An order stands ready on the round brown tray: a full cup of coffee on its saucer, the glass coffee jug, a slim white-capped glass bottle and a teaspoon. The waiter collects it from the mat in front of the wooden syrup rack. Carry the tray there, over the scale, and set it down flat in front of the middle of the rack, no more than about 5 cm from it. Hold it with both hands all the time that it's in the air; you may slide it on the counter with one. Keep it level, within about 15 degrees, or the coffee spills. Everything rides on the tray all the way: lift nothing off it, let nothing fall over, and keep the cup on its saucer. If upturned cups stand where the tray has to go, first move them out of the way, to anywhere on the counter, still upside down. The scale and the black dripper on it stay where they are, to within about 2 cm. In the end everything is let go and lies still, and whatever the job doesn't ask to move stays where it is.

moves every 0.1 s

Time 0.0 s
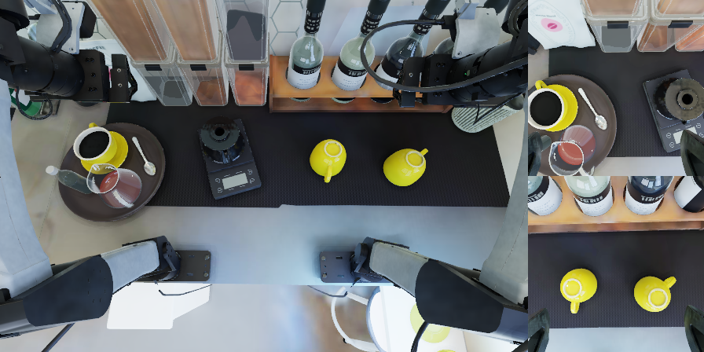C571 R570600327499588547600502499098 L433599330500587549600501499098

R505511497
R510521493499500500500
R518539487497500499500
R523546484499499499500
R526555483500497499500
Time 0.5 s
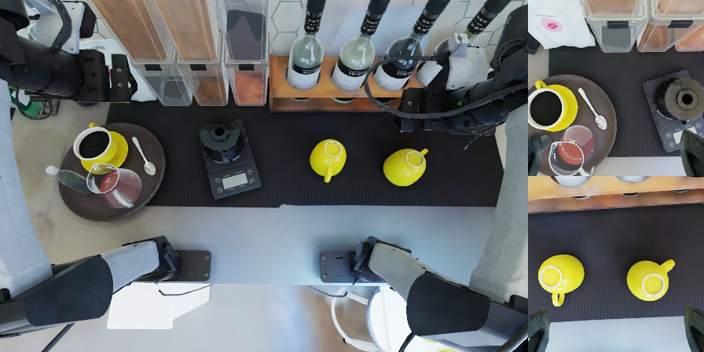C571 R577616320500592539600502495098 L433599330500587549600501499098

R527558484501495499500
R528558488502494498500
R528558490502493498500
R525549494503493498500
R521540496504493497500
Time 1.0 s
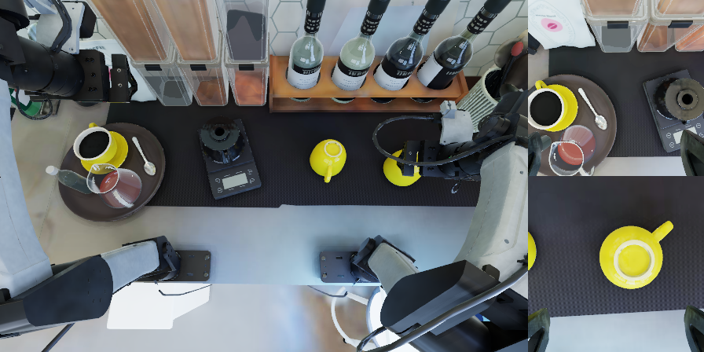C571 R588643310500595532600502494098 L433599330500587549600501499098

R515527501505493498500
R511520502504494499500
R505510504504495500500
R501504505503496500500
R497500504503496501500
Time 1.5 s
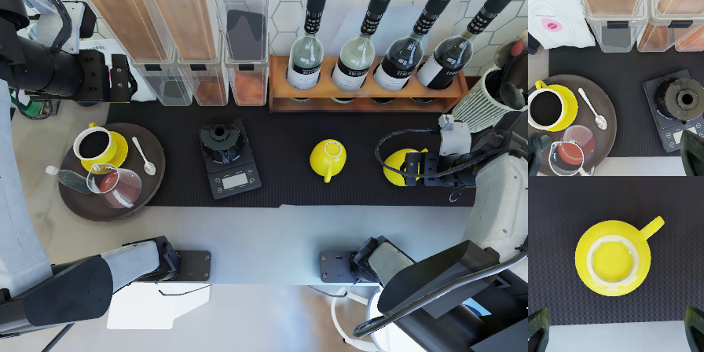C571 R593650310502594535600499497098 L433599330500587549600501499098

R496500503502497502500
R495500501501498503500
R494501500501498503500
R495501500500499503500
R496501499
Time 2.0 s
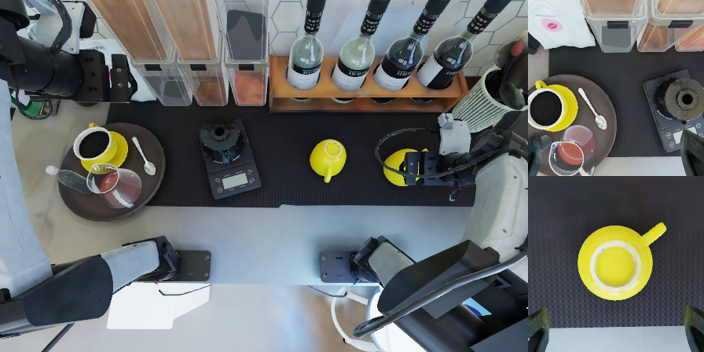C571 R592649310501593536600500499098 L433599330500587549600501499098

R497501499
R498501498
R499501498
hold
hold
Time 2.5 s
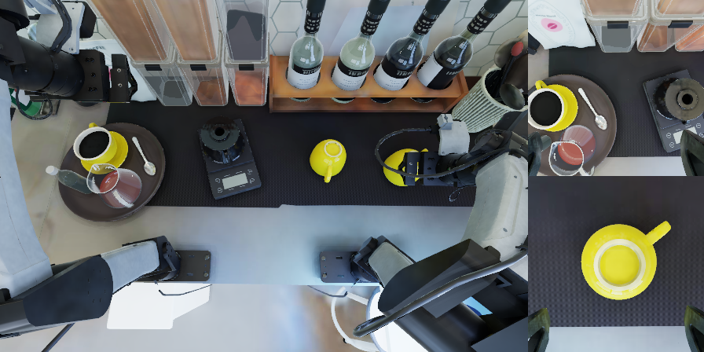C571 R591650310499593536600501499098 L433599330500587549600501499098

R501509504
R501518508
R502529513
R504533517
R505530521503501497500
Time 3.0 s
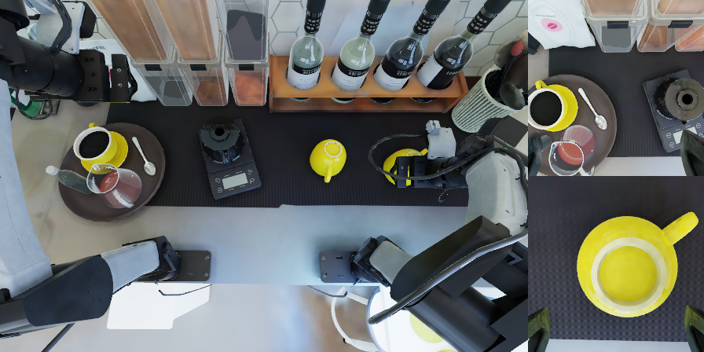C571 R590660311495595532600505500098 L433599330500587549600501499098

R507526522504501496500
R508519520505501495500
R509515518505502495500
R508511515504502495500
R507510514503502496500
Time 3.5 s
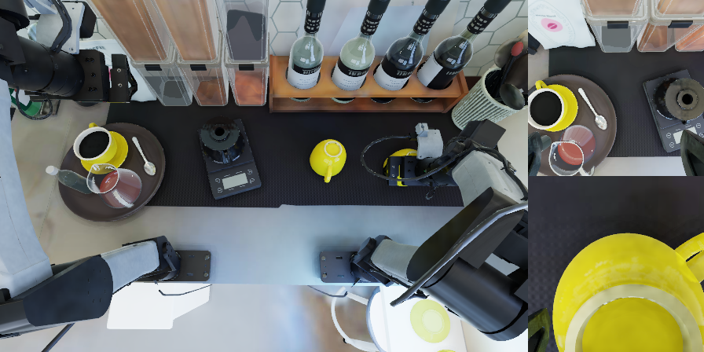C571 R591668316496594535600504501098 L433599330500587549600501499098

R506506510502502496500
R506503507502502496500
R505500505501502496469
R505500504501501497469
R503500503500501497483
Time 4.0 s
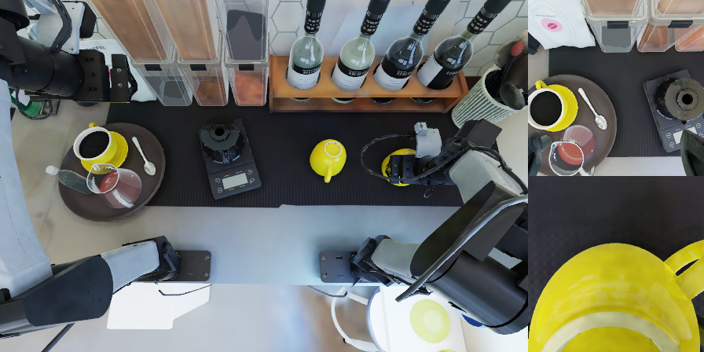C571 R591670317497593536600503500084 L433599330500587549600501499098

R503500503500501497484
R503500503500501498484
R503500501500501498484
R504489501
R503477501
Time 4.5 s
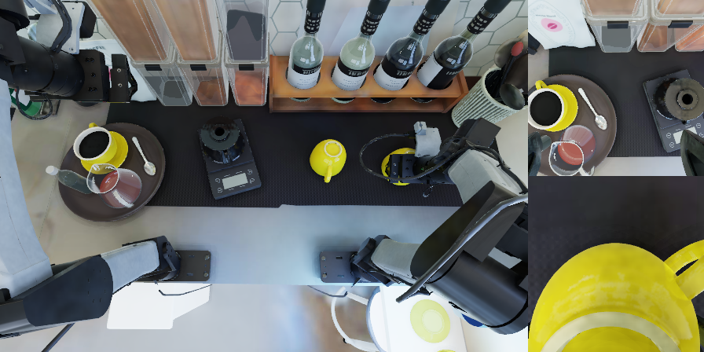C571 R591670317498594535600502499084 L433599330500587549600501499098

R503466501
R503457503
R502462506504500499490
R501473505504499499490
R499484503
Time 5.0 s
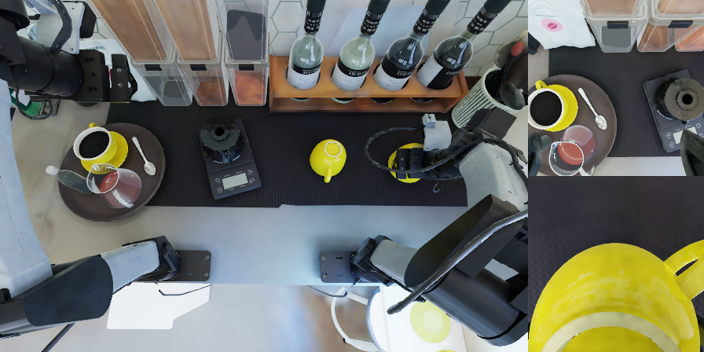C571 R592662317500594533600501499084 L433599330500587549600501499098

R499486503
R501486506504499499490
R502485507505499499490
R502485508505499499490
R502488507504499499490
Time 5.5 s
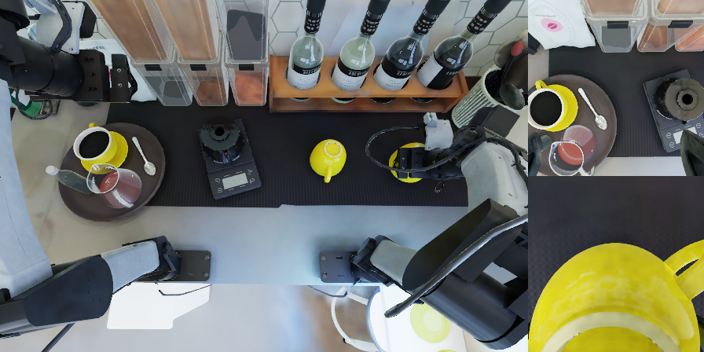C571 R592660317500594534600500499084 L433599330500587549600501499098

R500493505503500500490
R498499502
R498501501
R498501500
hold
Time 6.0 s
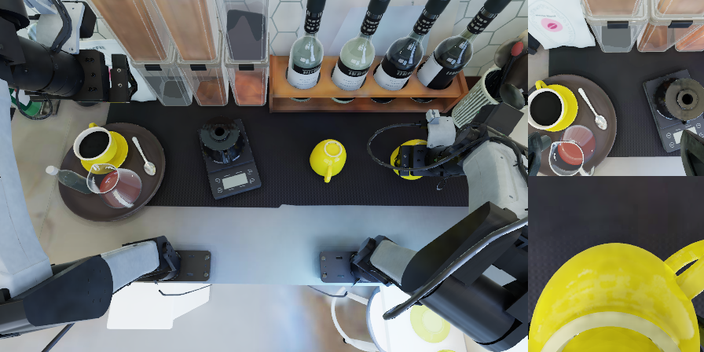C571 R592658318500593535600500499084 L433599330500587549600501499098

hold
hold
hold
R505501489500502500490
R509501479500504500490
R517502459499507500490
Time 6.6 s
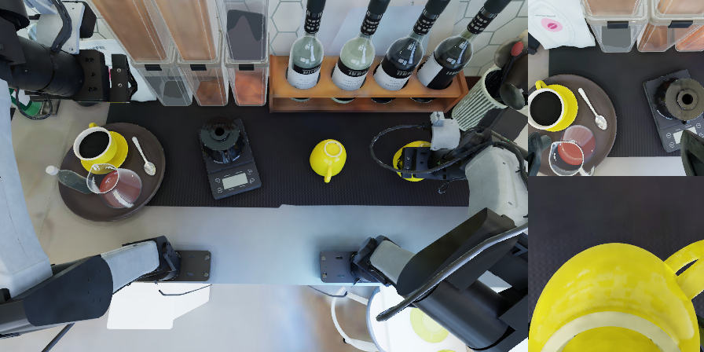C571 R594657315502593538600500495084 L433599330500587549600501499098

R522504445498509501490
R525505432497509501490
R524506428497508502490
R522506427498507503490
R519506429498505503490
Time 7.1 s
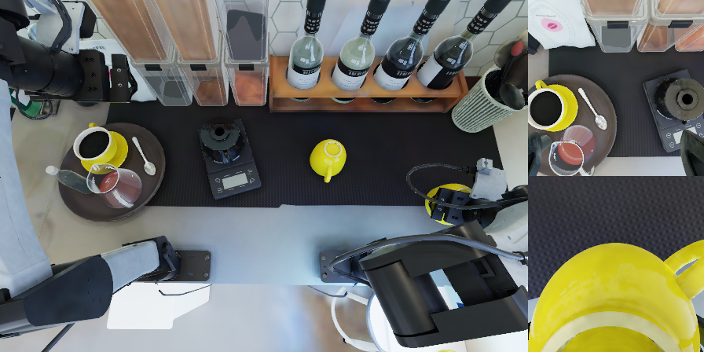C571 R609657286513593535596498471084 L433599330500587549600501499098

R515506437499503504490
R513505445500501504490
R511509461501498503490
R509513472502497502490
R503522487502495502490
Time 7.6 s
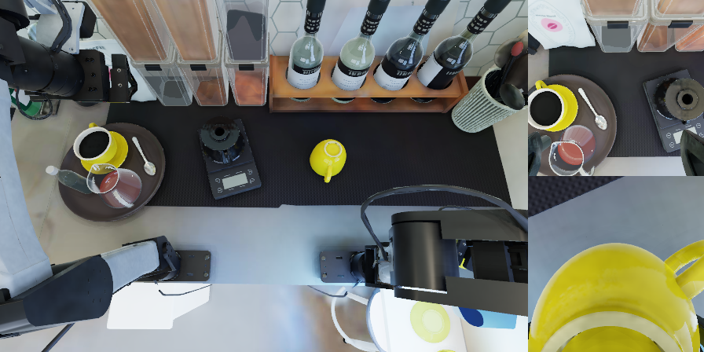C571 R615660265514594532592499462084 L433599330500587549600501499098

R500528497502495502490
R496527502502496502490
R494524503502498503490
R494519502502498503490
R495517502502499503490
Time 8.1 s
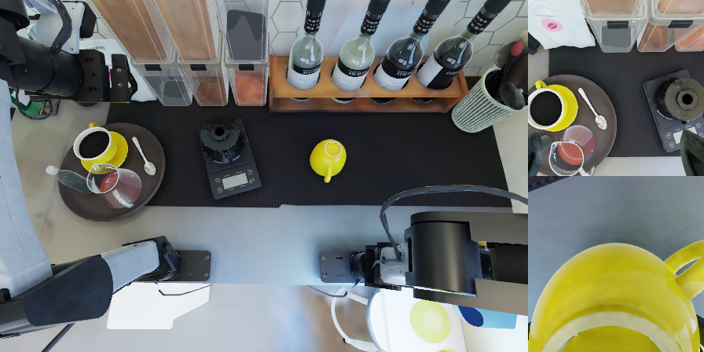C571 R616667264515593532593498464084 L433599330500587549600501499098

R494514503502499503490
R492511503502499504490
R491508503503499505490
R490507503503499505490
R489508503503499506490
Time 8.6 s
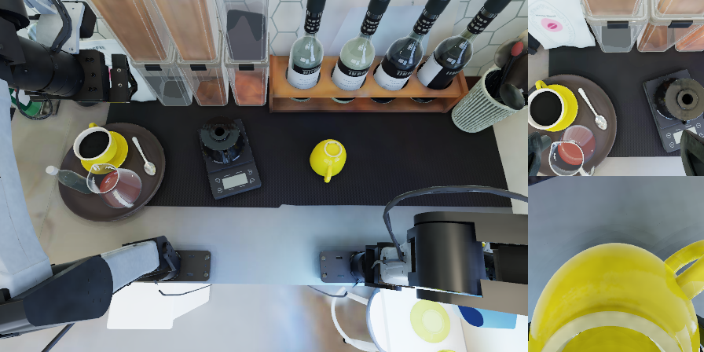C571 R617669264516593533594496465084 L433599330500587549600501499098

R489508502502499506490
R490507502502499505490
R493504501501500503490
R495502501
R495502501
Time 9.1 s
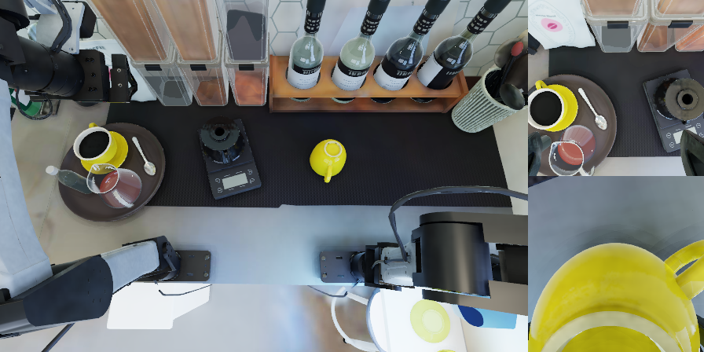C571 R616670265514593535594499465084 L433599330500587549600501499098

R495502500
R495502500
R496502500500500502515
R496501500500500502515
R495490495499500502512
R497477490
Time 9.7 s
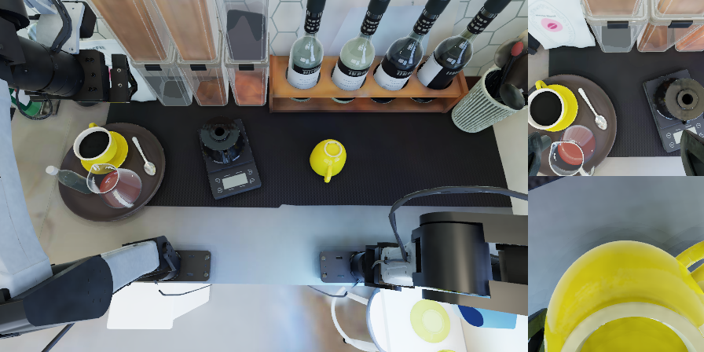C571 R613670265510593536594503465097 L433599330500587549600501499098

R499465486
R501457484
R498452486
R492449489
R479456502
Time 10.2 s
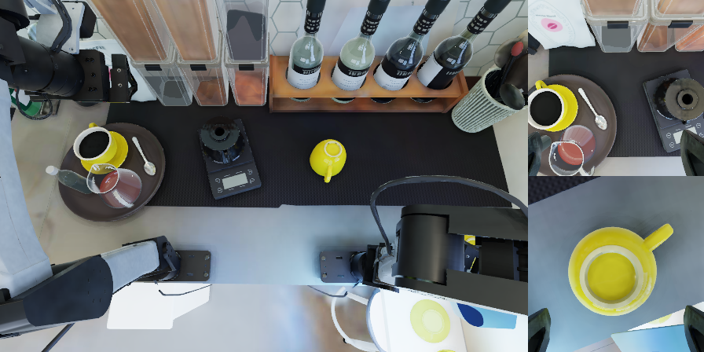C571 R613654260513593535593500464097 L433599330500587549600501499098

R467465513
R448476528
R437484539
R428490544500502504500
R427491543500505505500
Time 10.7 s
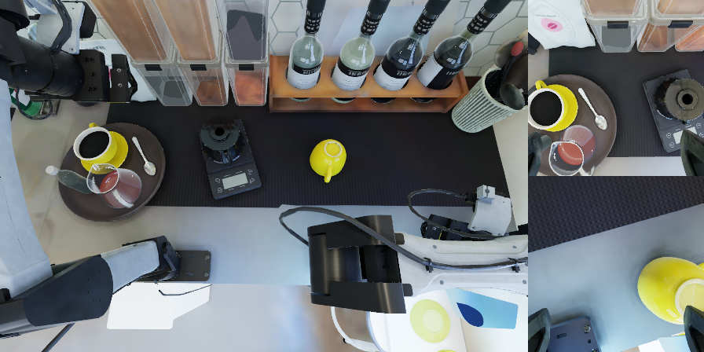C571 R592645276514592537597496474097 L433599330500587549600501499098

R430491540498509505500
R435492537497514506500
R441493536496520505500
R444491541497525501500
R440485553501526497500
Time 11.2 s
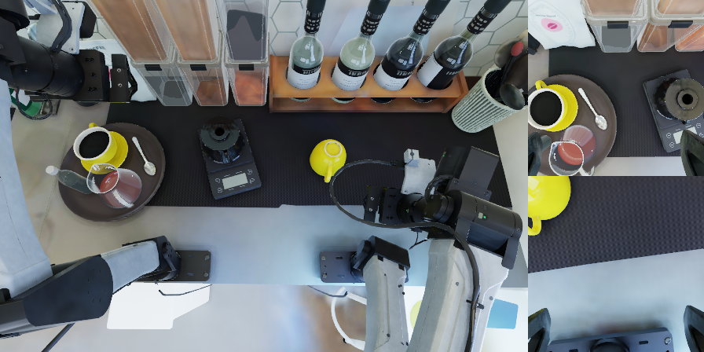C571 R565644288501596529599504487097 L433599330500587549600501499098

R433479566506526494500
R431476576511526493500
R431479580516526495500
R451495572518525498500
R478509560519523500500
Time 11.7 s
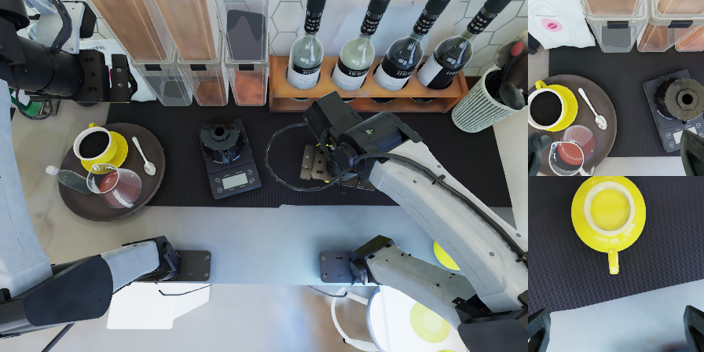C571 R540646308510597522597496477097 L433599330500587549600501499098

R496509544518516501500
R500512534514510500500
R502505526512507499500
R502497523511505498500
R502493520510504498500
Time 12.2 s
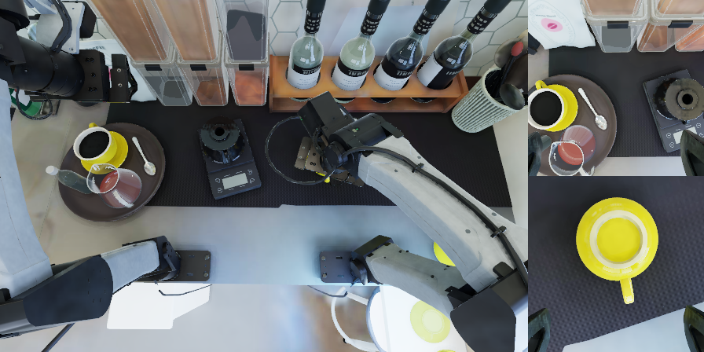C571 R539651314510596527595499469097 L433599330500587549600501499098

R504493517509503497500
R504493516508503497500
R505493515508503497500
R505494513507503497500
R504494510506503497500
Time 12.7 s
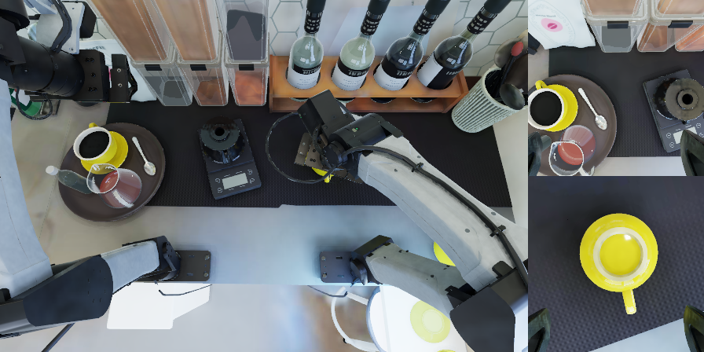C571 R539650316512594532594499467097 L433599330500587549600501499098

R502496506504502498500
R501497504
R499498502
R498498501
R498498500
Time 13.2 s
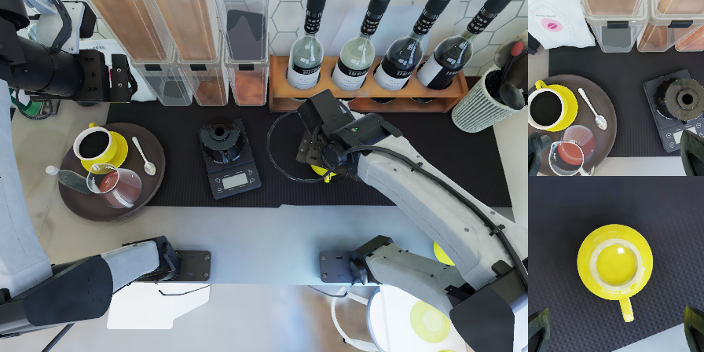C571 R540650318514593534594498465097 L433599330500587549600501499098

R499498500
R499498500
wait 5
R501509502
R503518506
R504530511
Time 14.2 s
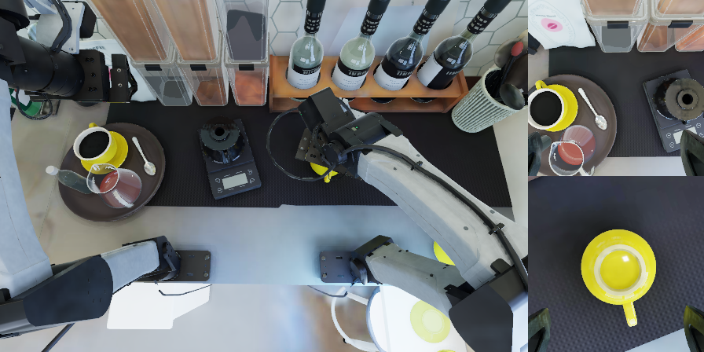C571 R540651319514593535593499464097 L433599330500587549600501499098

R506542512
R504542512
R501537514500497502500
R498529513501497503500
R497524511501497503500
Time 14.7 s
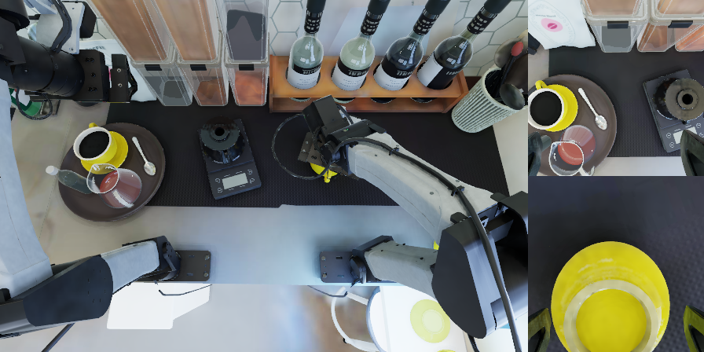C571 R543664323516593533593497463097 L433599330500587549600501499098

R497521507501497502500
R499519505500497501500
R500516502
R500512499
R500509497499498501469
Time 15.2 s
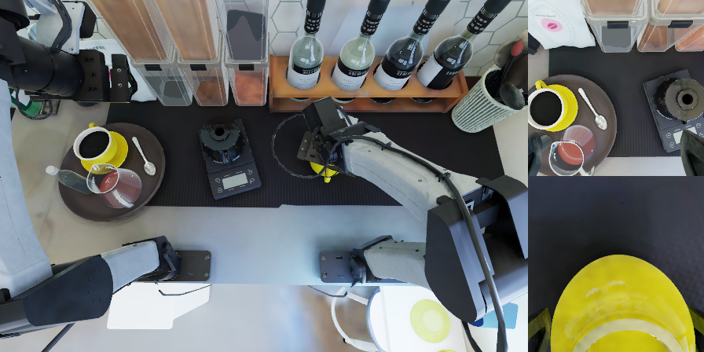C571 R543667326515592535593498464090 L433599330500587549600501499098

R500509495498498501469
R500509495498498501484
R500509495498499501486
R500509495498499501486
R500509495498499501486
R500497495
R500486495
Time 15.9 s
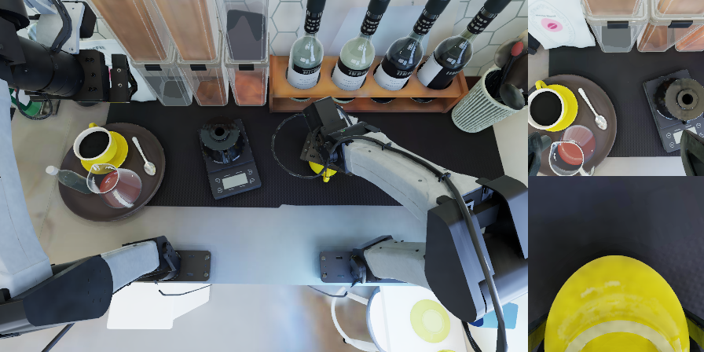C571 R543667326515593535594498465082 L433599330500587549600501499098

R500475495
R499465497
R498468502
R499477503503499502490
R500488501
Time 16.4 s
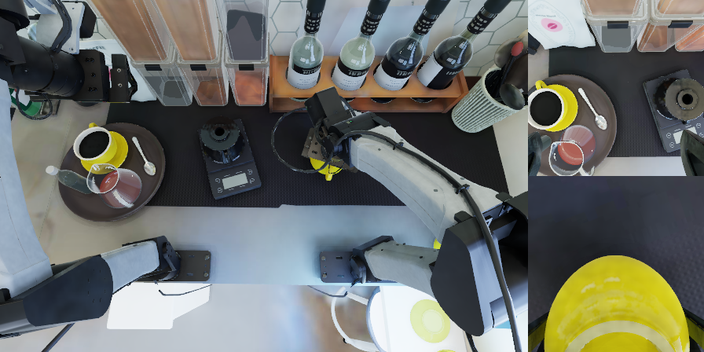C571 R543660325514594532594498465082 L433599330500587549600501499098

R500492500
R499492503
R499491504503500501490
R499492505503500501490
R499493505
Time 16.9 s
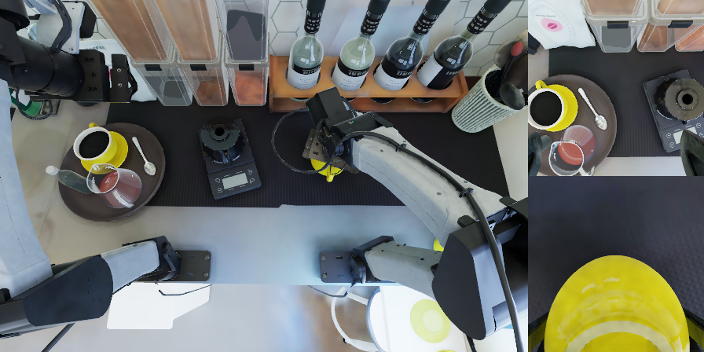C571 R543659324514594532594498466082 L433599330500587549600501499098

R499495504
R499497503
R499499501
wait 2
R491499492501498500490
R483499482500496500490
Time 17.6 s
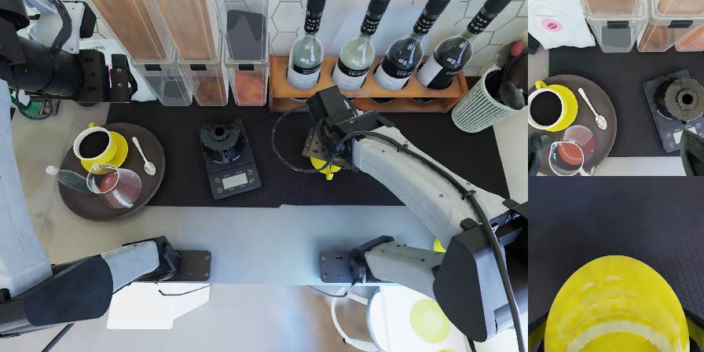C571 R542658324512593534594499467082 L433599330500587549600501499098

R469500465500493500490
R462503450499492499490
R459508437498492497490
R461511431497494496490
R463511432498496495490
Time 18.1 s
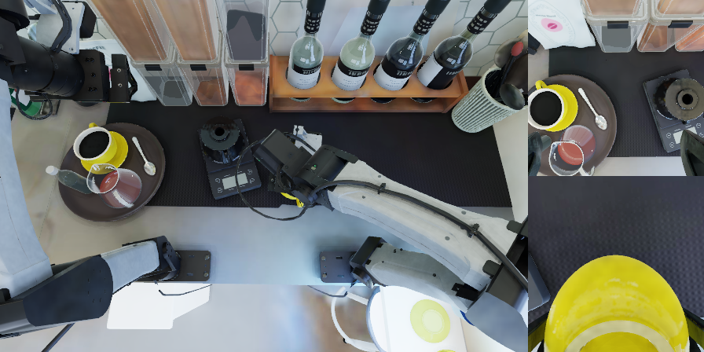C571 R518656305501593537599503489082 L433599330500587549600501499098

R465510435499497495490
R467508442500499494490
R466505449502500495490
R473507461503502496490
R481512470504502496490
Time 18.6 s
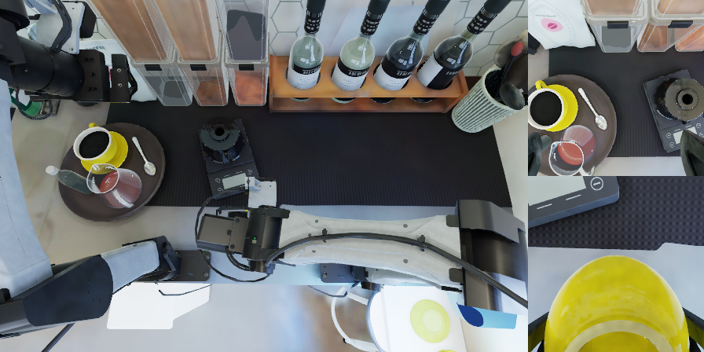C571 R498657280496594534600503503082 L433599330500587549600501499098

R497525486504504495490
R504534497504504495490
R508533503504504496490
R511530504504503495490
R511525504504502495490
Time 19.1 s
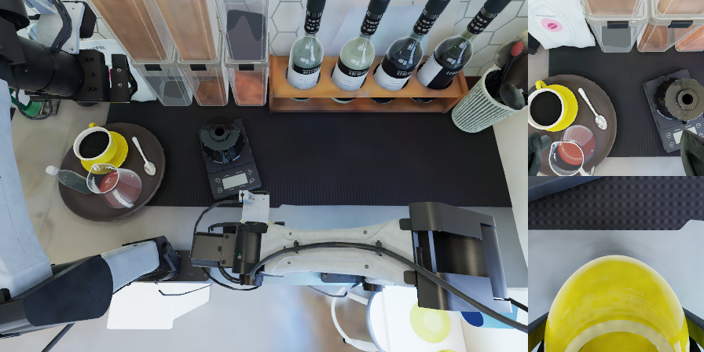C571 R495665278497594534600503501082 L433599330500587549600501499098

R510522504504502495490
R512518504504501495490
R514515503504501494490
R516513503504501493490
R516513503503501493490
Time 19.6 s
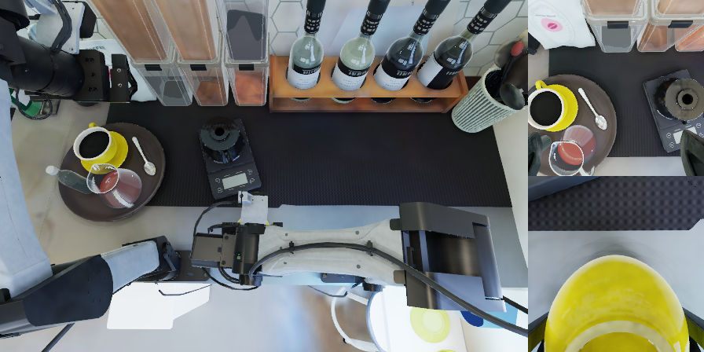C571 R494667278496594535600505500082 L433599330500587549600501499098

R517513502503501493490
R517513502503501493490
R516512502502501493490
R516512501501501493490
R515512501501501493490
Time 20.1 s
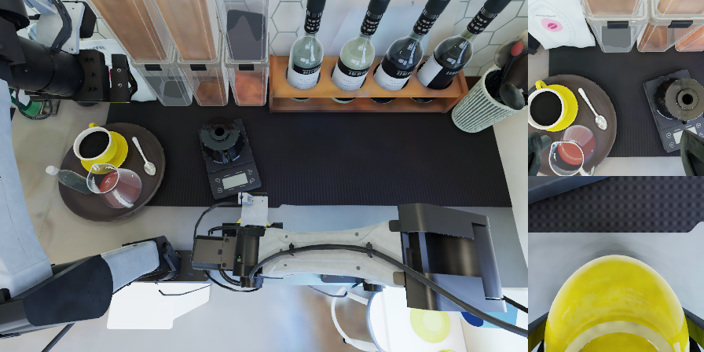C571 R494667278495593537600505501082 L433599330500587549600501499098

R514512501500501494490
R514512501500501494490
R514512501500501494518
R514512500500501493518
R514499496500501493514 L491506496500500498500
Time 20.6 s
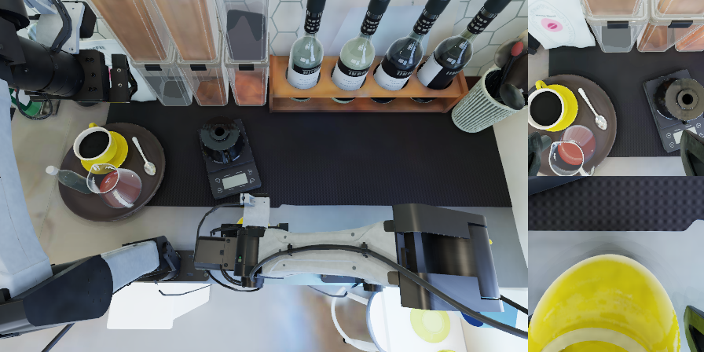C571 R496669278498593537600502501097 L433600330500587548600501499098

R509482491500501496500 L482511492500499497500
R507467488 L467521485500499494488
R504456485 L460525481502500492488
R502448487 L454529479504502490484
R503445490 L453531480506505489490
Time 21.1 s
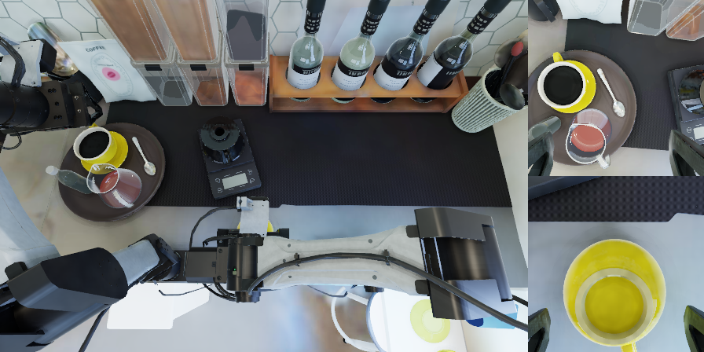C571 R495658274499593537600501500097 L414611321502589545599492512080

R495456503501500502493 L452532481507507488486
R487467514501498505493 L451535484507508488491
R469480531501495511482 L450537484507508487486
R452487545501493517486 L450537483507507488490
R433489552501490523479 L450535482508506488486
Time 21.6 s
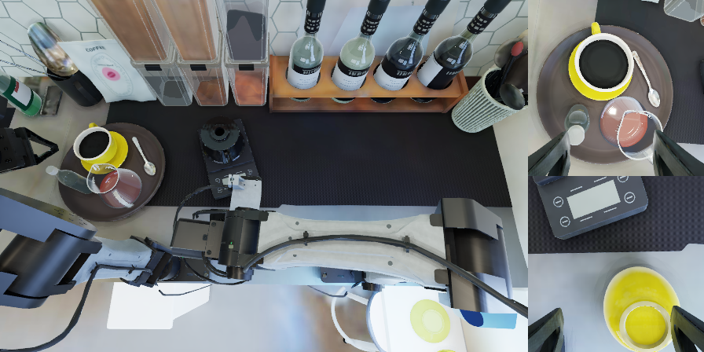C571 R488651284491592539599510499075 L389628310515588546596476515057

R421491552501487526486 L449532482508505489490
R413491551501484529479 L447528482509504490486
R409488551501483531485 L448528481508503489490
R408487550502483532478 L457533484507501486485
R407486549502484532486 L466538489507500483490
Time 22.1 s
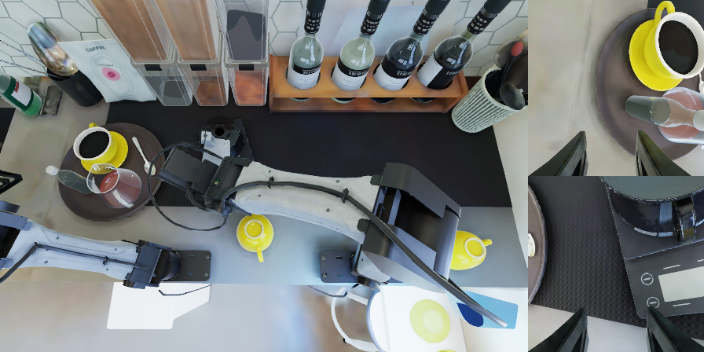C571 R465655308465586537593535506040 L363645302525584548592464515033

R418494539503485527483 L486539499507499481489
R428501530503487522490 L500537506506497480493
R445501518503489516491 L510526510506497482494
R456499511502492513500 L511516512506497486500
R468489507502494511500 L510507510505497489500
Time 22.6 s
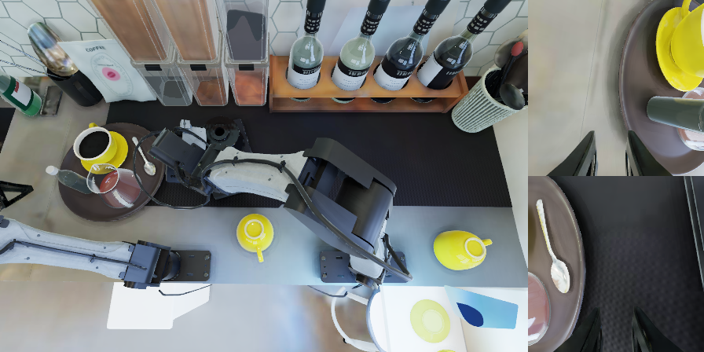C571 R448664318451580535587548513024 L359659301537578550585450515023

R475483505502495510500 L509502508505497491500
R480481504502495509500 L509500506504497492500
R483482503502495508500 L509500506504497492500
R484484502502496507500 L509501506503498492500
R485484502502496507500 L509500505503498492500
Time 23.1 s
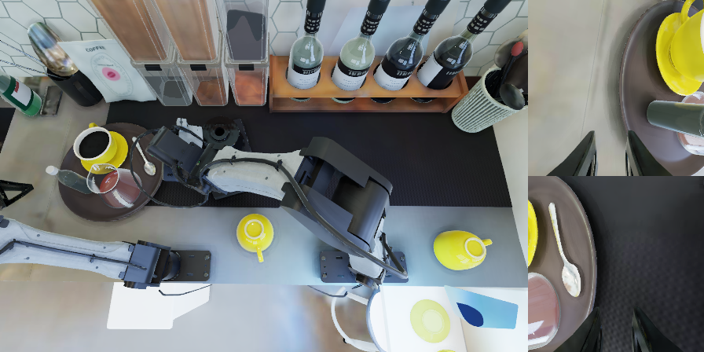C571 R445663319447578535585551515024 L359659302537577552585449516023

R487486502501496506500 L509501504503498492500
R491490501501497504500 L508500502502499494500
R495495500 L507498501501499496500
L504498500
L502499500
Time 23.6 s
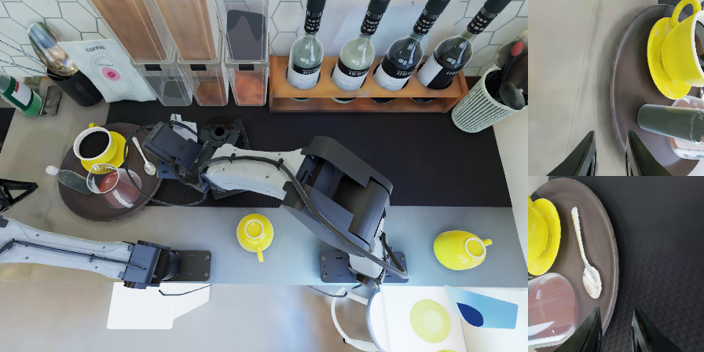C571 R442660319443575534582555518024 L362660303541573554581443516023

hold
hold
hold
R495507503 L503506503
R489513506 L507513508
R484520509 L510520513
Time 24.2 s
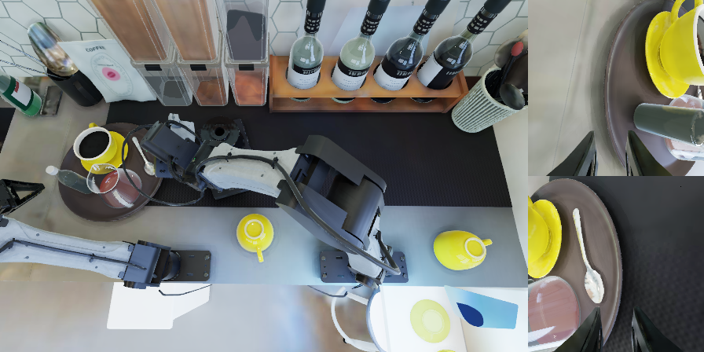C571 R440661321443575534582555518024 L365663304544572553578440517023

R484523509 L506520517501501504500
R489516507 L499512514501500507500
R490511506 L494508513502499508500
R491508506 L493506512502499508500
R492507506 L493503510502499508500
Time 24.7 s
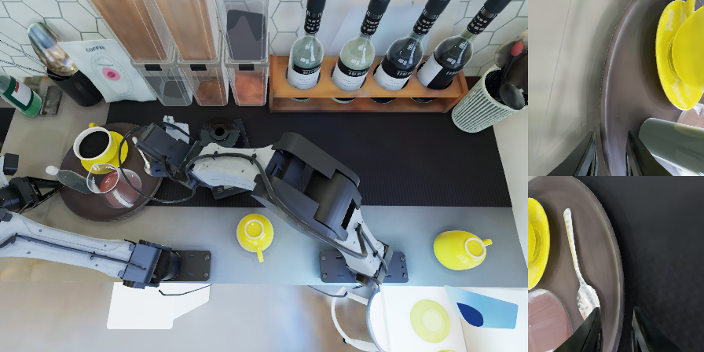C571 R435667323443575534582554518024 L370671308546572553577438517023

R494510505 L493501511502500508500
R495510505 L494501510502500507500
R495509505 L494500509502500507500
R495509505 L494500509502500507500
R496509504 L494500509502500507500
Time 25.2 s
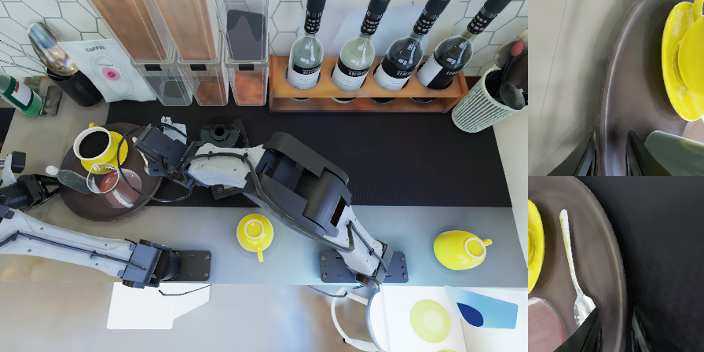C571 R433670324443575534582554519024 L371673310545571553577439517023

R496509505 L495502509501500507500
R497508504 L495503508501501507500
R498506503 L494503506500501507500
R500504503 L493503504500501507500
R501504502500501500476 L492503503500502507477
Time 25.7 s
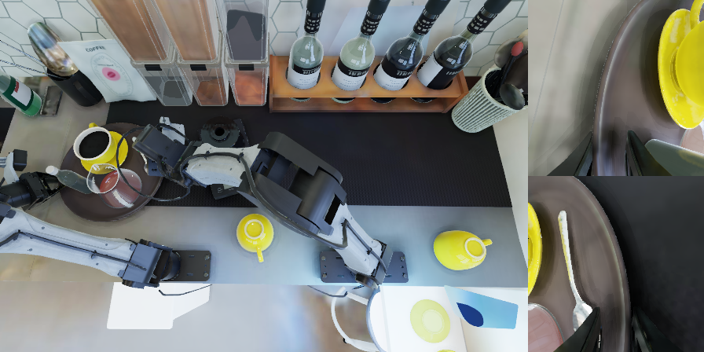C571 R432672325443575534582554518016 L371673312544571555577439518016

R501504502500501500476 L492503503500502507477
R499502502500500501492 L496499503500502505491
R499502501501500501492 L496499503500502505491
R498501501501500501492 L496499503500502505491
R498502500 L496499503500502505491
R499501501 L496499502500502505491
R499501501 L496499502500502505491
R499501501 L496499502500502505491
R499502501 L496499502500502505491
R499502501 L496499502501502505491
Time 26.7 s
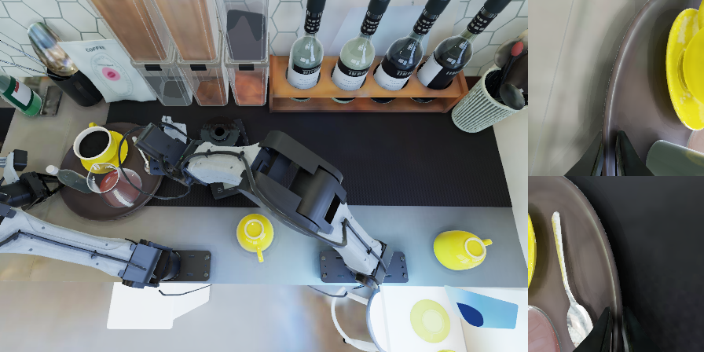C571 R432672326443575534582554517009 L371674312543572555578440519010

L497499502501502505491
L497499502501502505491
R499496501 L497494501501503504491
R499491501 L497489501501503504491
R499483501 L497482501501503504491
R499476500 L497475501501503504491
R499469500 L497468501501503504491
